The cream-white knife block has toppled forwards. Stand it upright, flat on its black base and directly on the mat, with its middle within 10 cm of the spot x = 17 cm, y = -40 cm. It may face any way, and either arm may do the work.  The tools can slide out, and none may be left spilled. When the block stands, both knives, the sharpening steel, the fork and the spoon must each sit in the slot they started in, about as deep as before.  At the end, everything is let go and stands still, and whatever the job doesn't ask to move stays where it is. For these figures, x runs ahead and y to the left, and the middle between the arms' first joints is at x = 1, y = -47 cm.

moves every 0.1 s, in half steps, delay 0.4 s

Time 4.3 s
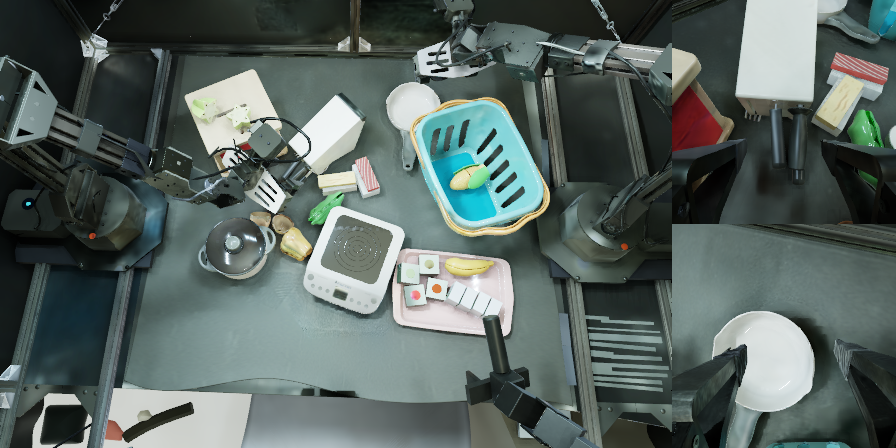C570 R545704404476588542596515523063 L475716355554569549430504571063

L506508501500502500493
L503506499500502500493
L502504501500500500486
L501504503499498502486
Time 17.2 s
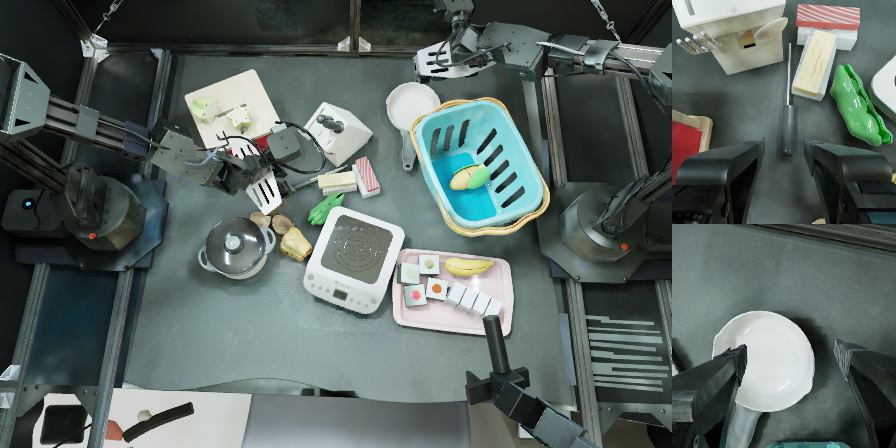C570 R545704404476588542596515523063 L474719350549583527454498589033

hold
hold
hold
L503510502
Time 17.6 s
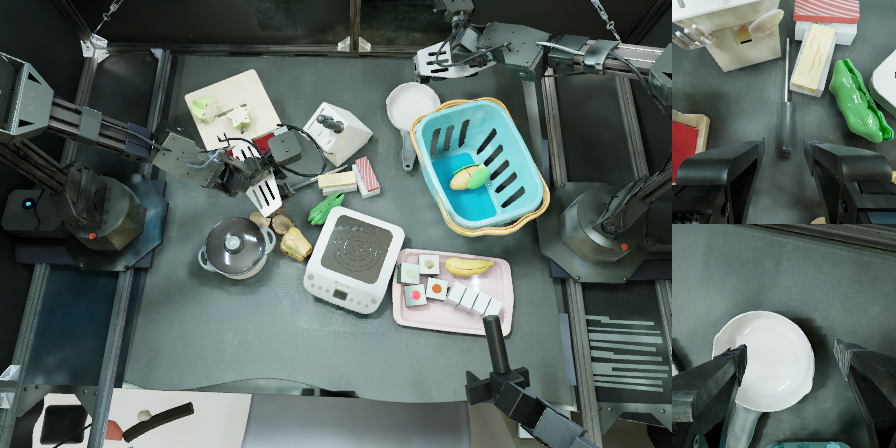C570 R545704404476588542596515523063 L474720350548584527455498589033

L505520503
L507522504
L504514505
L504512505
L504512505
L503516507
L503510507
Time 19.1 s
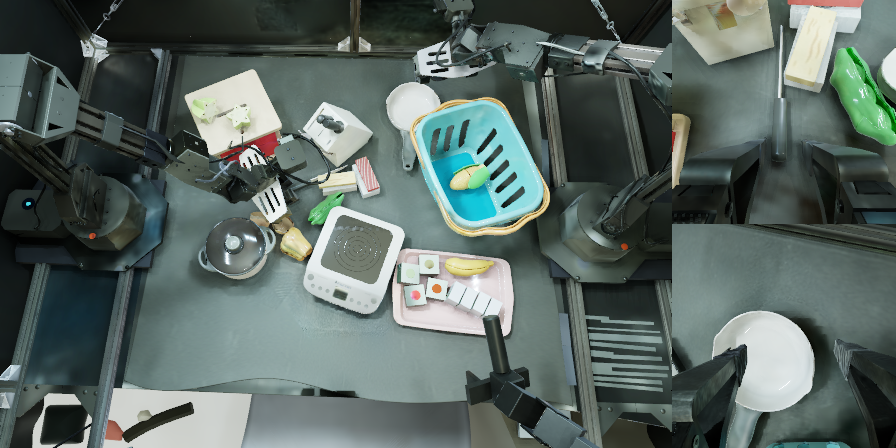C570 R545704404476588542596515523063 L476727349549583526456498590028

L498500508500498500492
L498500508500498500492
L499500506500498500495
L499500502500500500495
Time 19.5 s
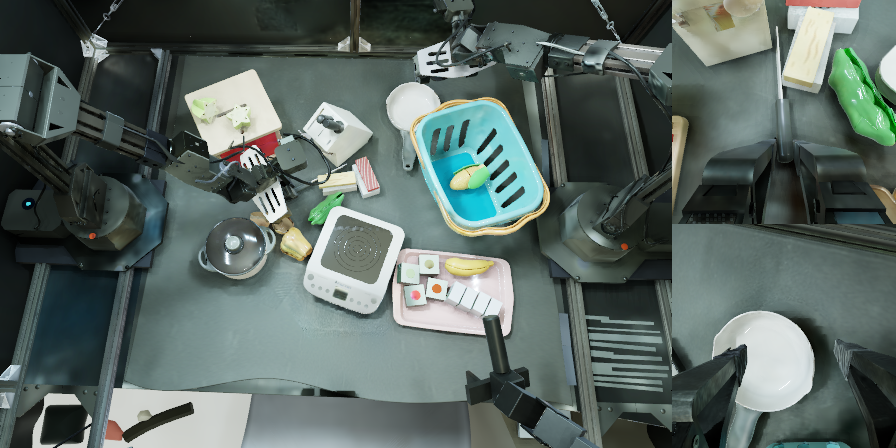C570 R545704404476588542596515523063 L476727349549583526456498590012

hold
hold
hold
hold
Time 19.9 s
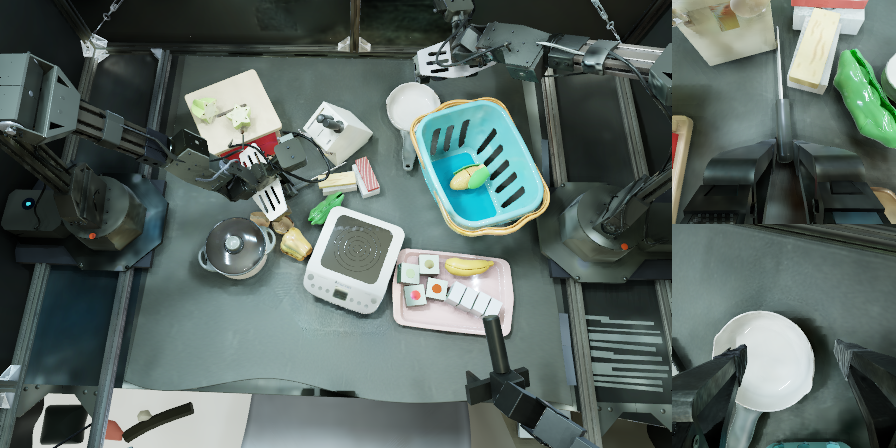C570 R545704404476588542596515523063 L476727350549583526455498590011

L505488499
L509476496500500496490
L520458493500498493490
L532438489498500492490
L543422483497500493490
L548412478491496495490
L545406471486492503490
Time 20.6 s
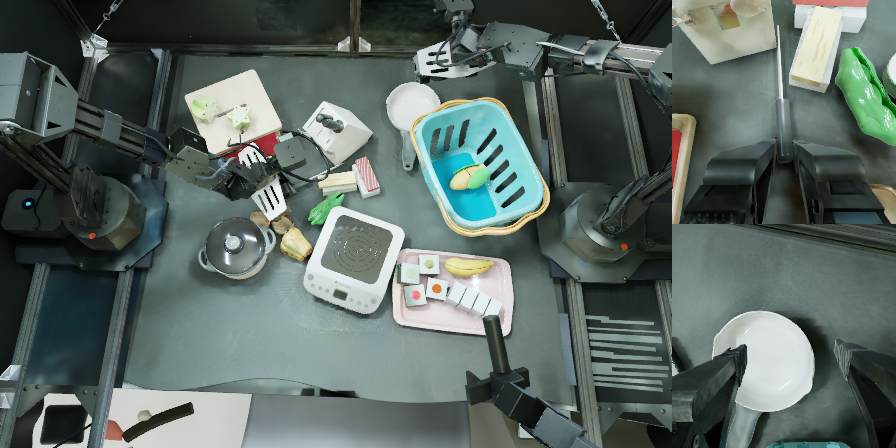C570 R545704404476588542596515523063 L475726350548584527455497589011

L540402468481490512490
L532406466478490517490
L525410466476490521490
L519416472477492523490
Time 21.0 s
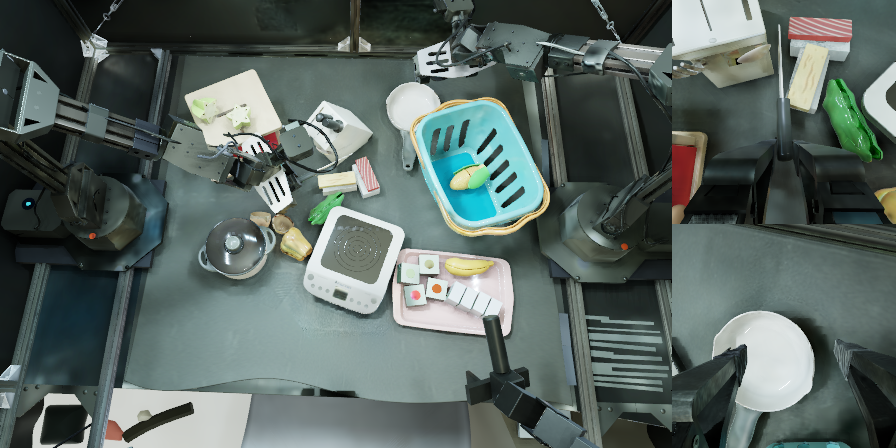C570 R545704404476588542596515523063 L479716350546585526454497589011

L516420477477492523490
L514426485478492524490
L516428489478492524490
L514430492478492524490
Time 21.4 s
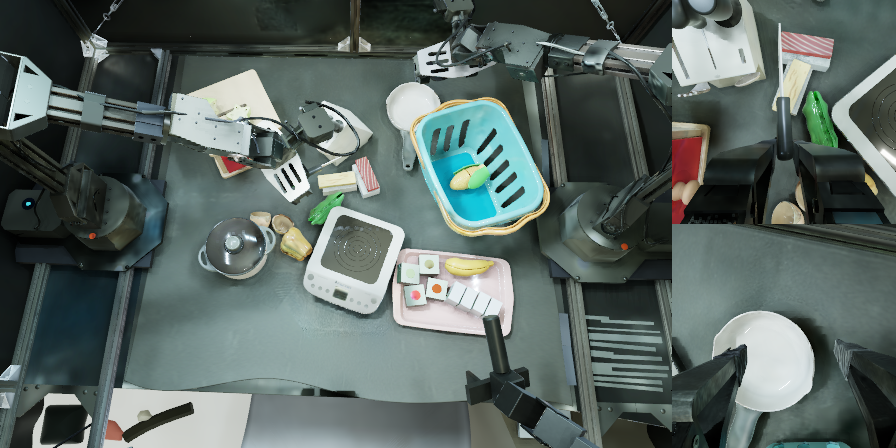C570 R545704404476588542596515523063 L482702346531593518449500586011

L513432494478492524490
L512436500481492524490
L511438502481492524490
L508442502479492523490
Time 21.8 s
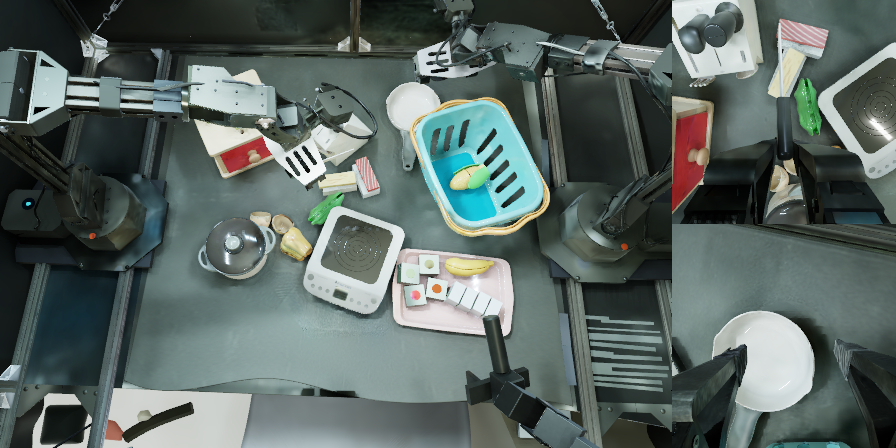C570 R545704404476588542596515523063 L482691344510599505443502582011

L508442507479492523490
L501444510478492524490
L494446510478492529490
L490456508481494524490
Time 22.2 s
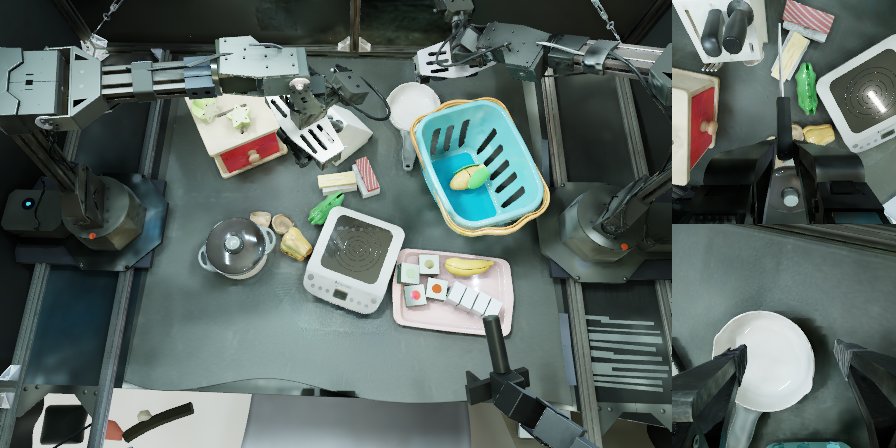C570 R545704404476588542596515523063 L483682344492599493437501578011

L490466506484496519490
L492472505488498512490
L498484503494500506490
L502492504
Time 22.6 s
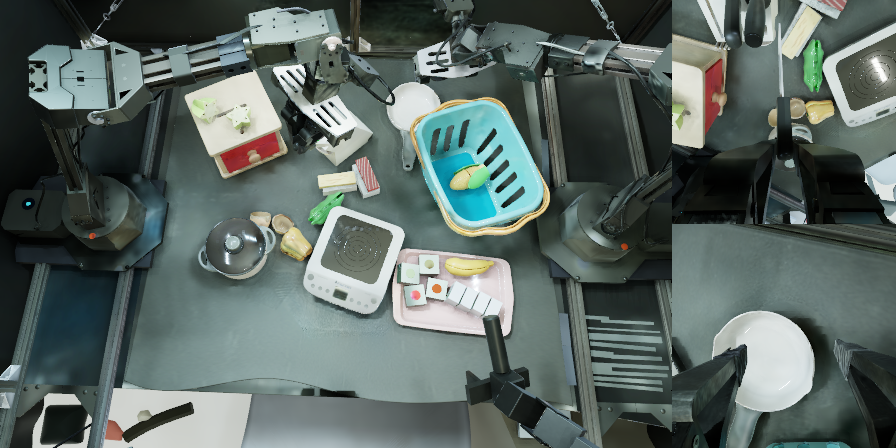C570 R545704404476588542596515523063 L481676347476595480434499575011

L505496503499500497490
L506496501
L506492501
L507490497
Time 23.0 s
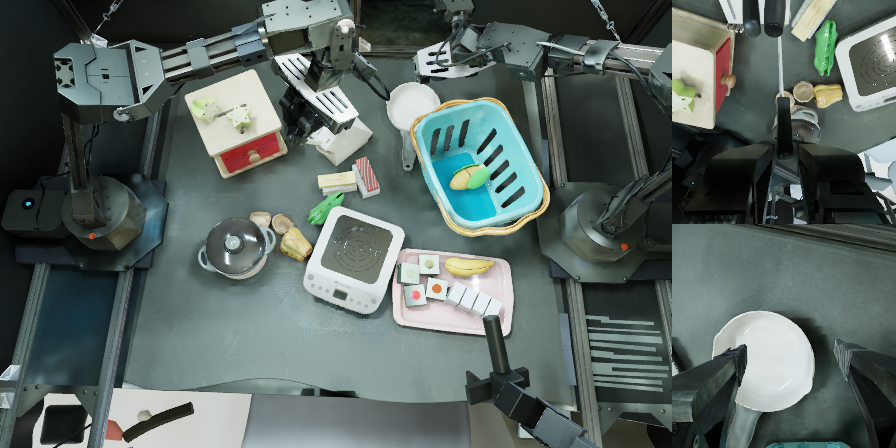C570 R545704404476588542596515523063 L479675349466591474433496574011

L505490496499502495490
L506488494499504495490
L505488496
L506488494
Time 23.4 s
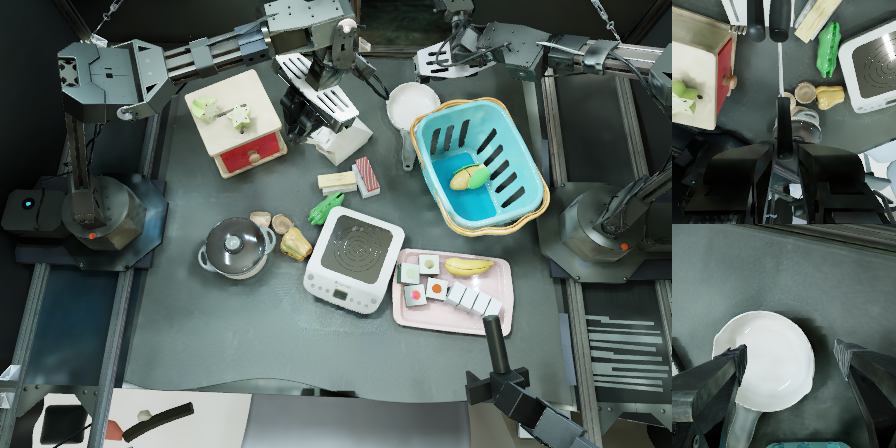C570 R545704404476588542596515523063 L479676349466590473432496573011

L505488496
L502490497
L502492497
L502494497
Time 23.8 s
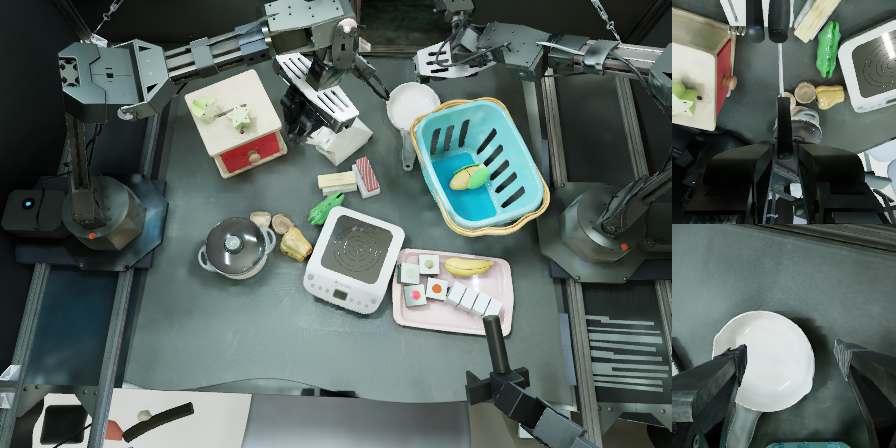C570 R545704404476588542596515523063 L479676350466590473432497574011

L501494498
L501494498
L499496497
L499496497
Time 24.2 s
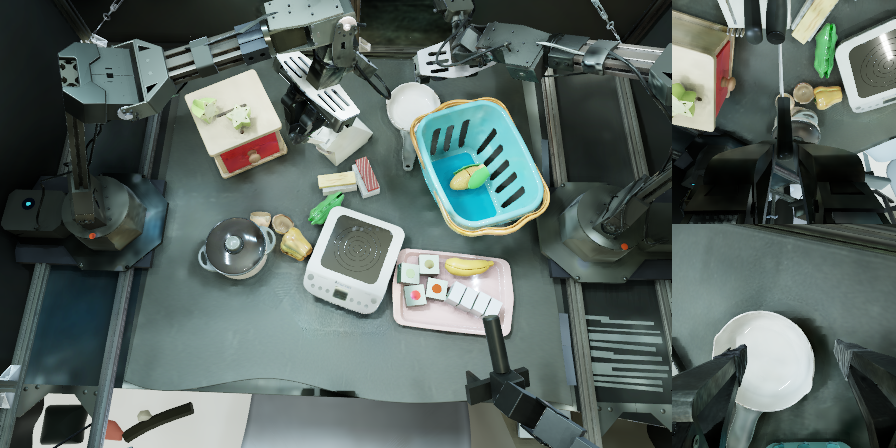C570 R545704404476588542596515523063 L480675350467590473433497574011

L499498497
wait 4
L496500502500498500490
L493500503498496499490
L492502505499494495490
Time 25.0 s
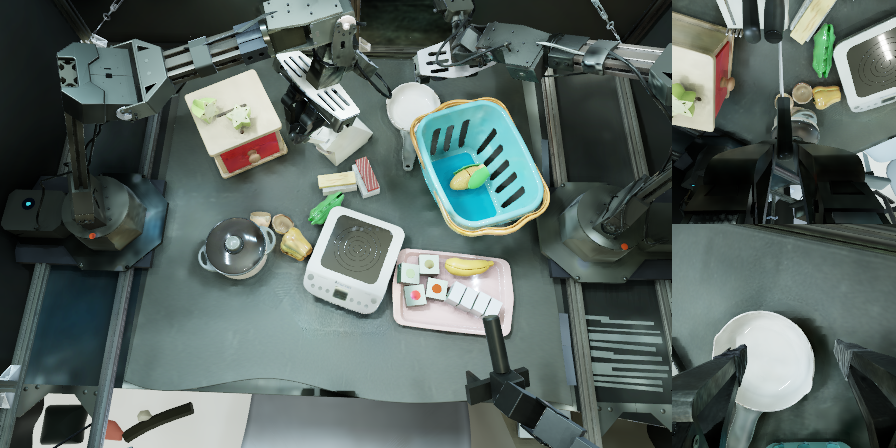C570 R545704404476588542596515523063 L480674349468591473433498574011

L494506506495492492490
L496508511494490490490
L498510515494490490490
L500508512495490492490
L499510509496492495490
L498508508497494498490
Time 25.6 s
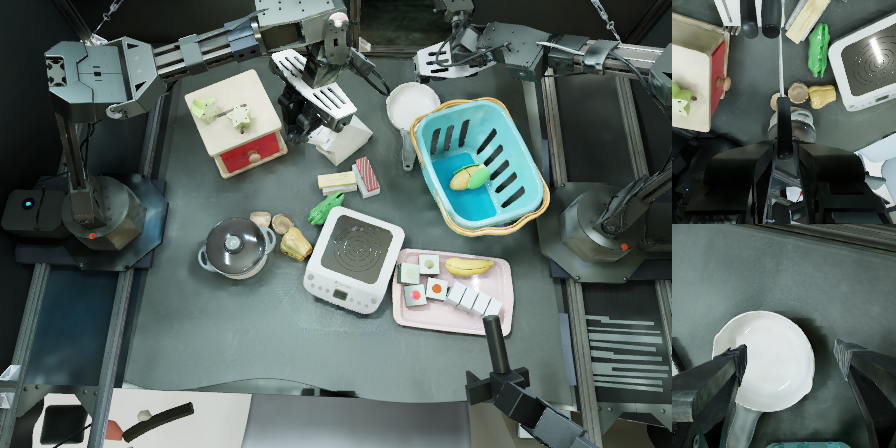C570 R545704404476588542596515523063 L479674349472592471431502573011

L496506507
L496506507
L496506507
L498506508
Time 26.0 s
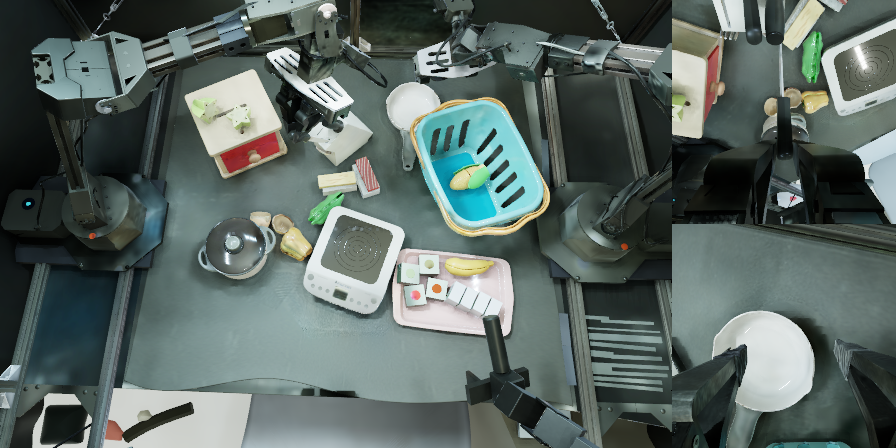C570 R545704404476588542596515523063 L480674349479592468429508570011

L497504505
L498504503
hold
hold
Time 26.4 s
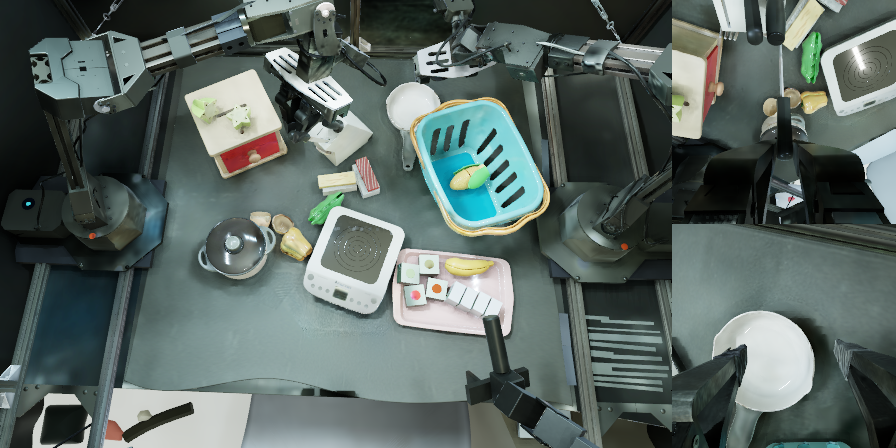C570 R545704404476588542596515523063 L480674350479592467428508569011

hold
L502504501
L503508502
L504510505
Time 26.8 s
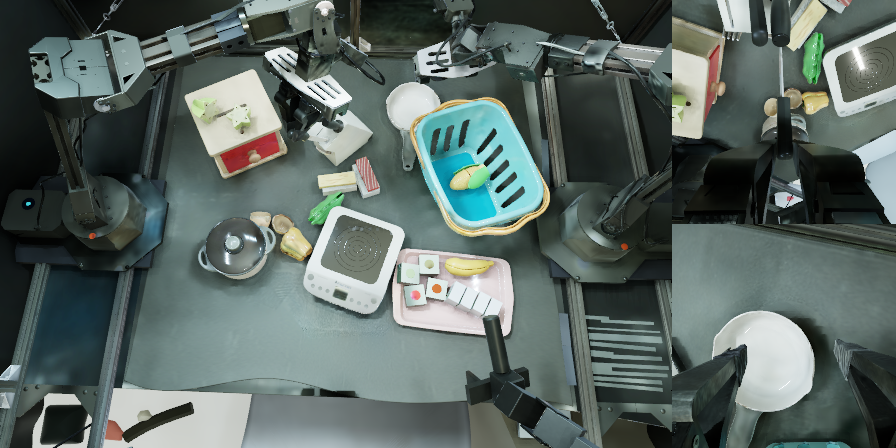C570 R545704404476588542596515523063 L479675350479592467428508569011

L505512503
L504516505
L505518503
L507520504
L509520505
L508520507
L508520507
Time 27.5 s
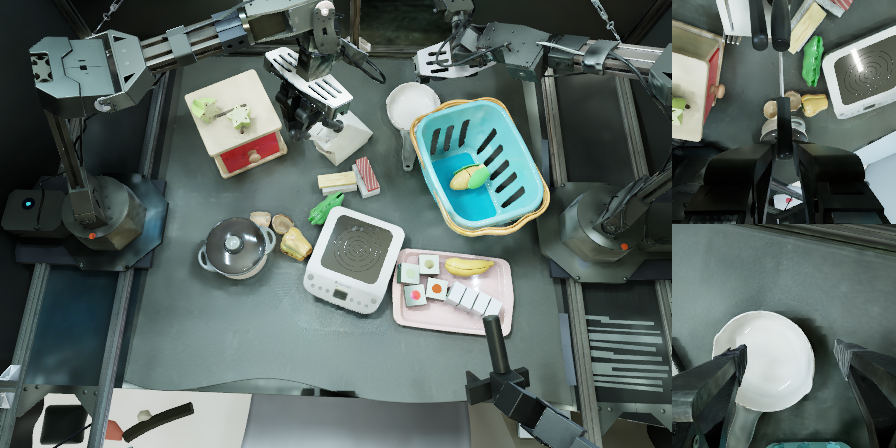C570 R545704404476588542596515523063 L480676351480592467427509568011

L506516506
L503510502
L502508501
L502508501
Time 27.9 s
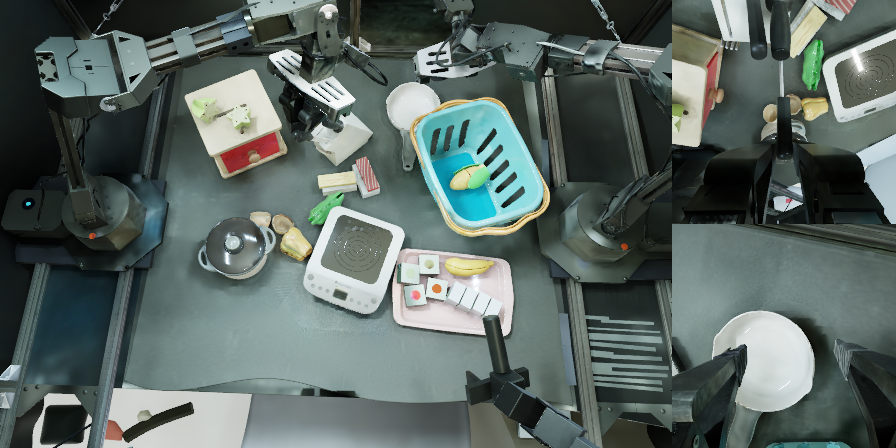C570 R545704404476588542596515523063 L481678352480592467427509568011

L502508501
L502508501
L502506501
hold
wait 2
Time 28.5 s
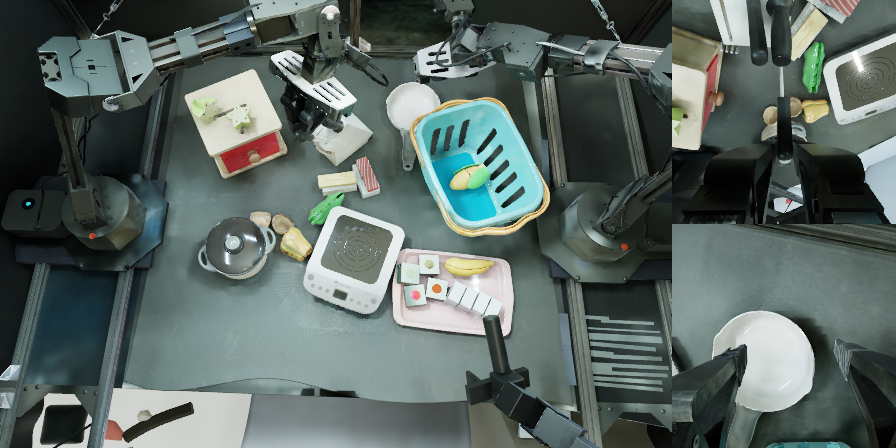C570 R545704404476588542596515523063 L481679352480592467427509568011

hold
hold
L503504502
L507508504
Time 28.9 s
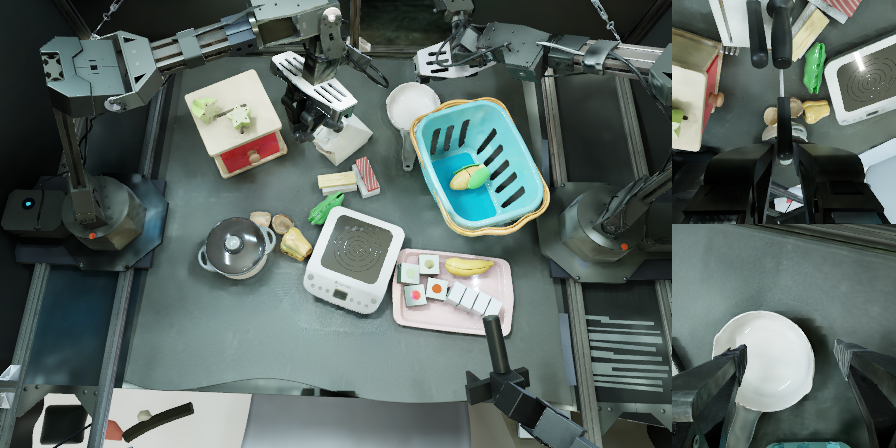C570 R545704404476588542596515523063 L481680352479592467428508569011

L509514505
L509516508
L510516511
L510518511
L512516512
L512516512
L512514512
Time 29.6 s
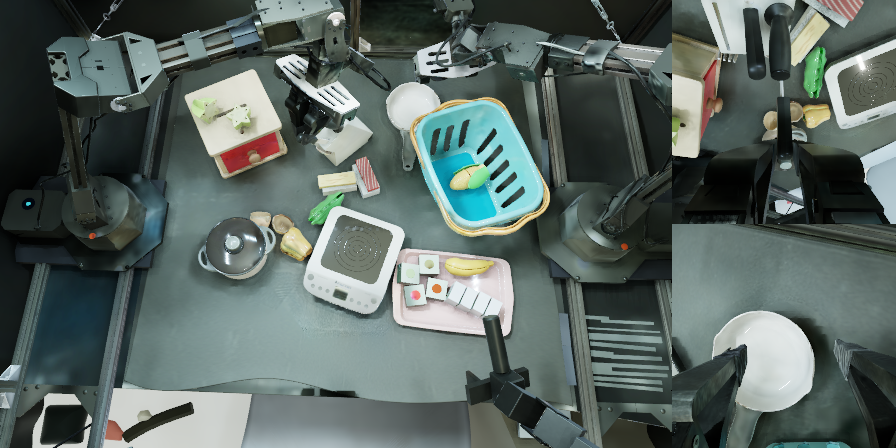C570 R545704404476588542596515523063 L483682353478592467428508569011

L510512511
L508508510
L508508510
L508508510
